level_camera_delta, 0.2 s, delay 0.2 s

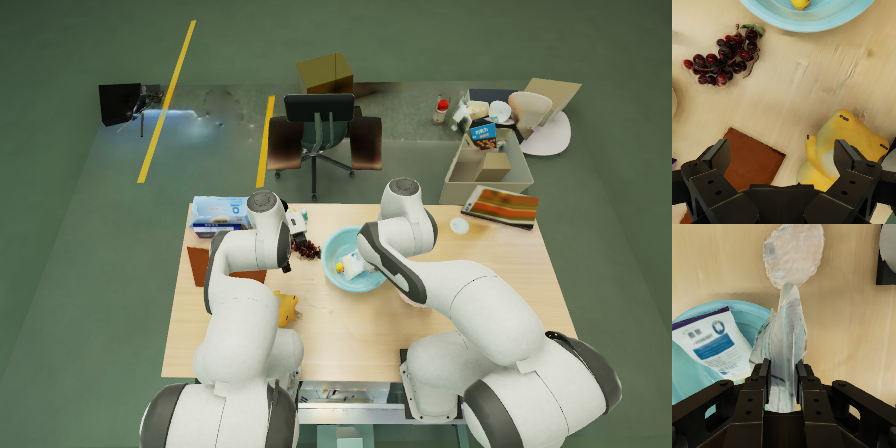R 144 998 405, -3 99 -13, -5 -13 -99, 19. L -169 1015 417, 1 100 0, 35 0 -94, 85. Camera 1237, 0 89 46, 100 0 0

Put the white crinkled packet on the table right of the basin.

R567494512480497498481 L500500500500500500501
